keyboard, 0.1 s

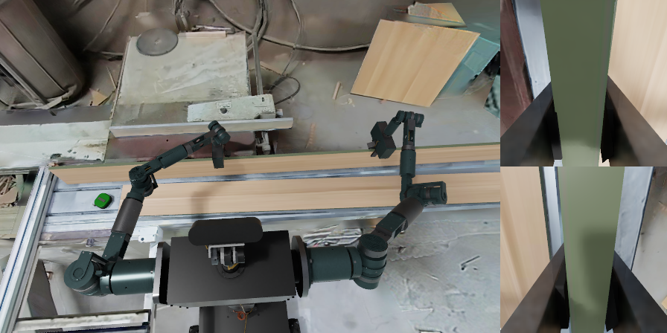R 606 1191 712, 0 100 -2, -7 2 100, 15. L -145 1191 663, 0 100 -1, 7 -1 -100, 15. Camera 1328, 0 88 47, 100 0 0

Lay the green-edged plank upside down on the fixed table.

R> r2 x15 L> r2 x15
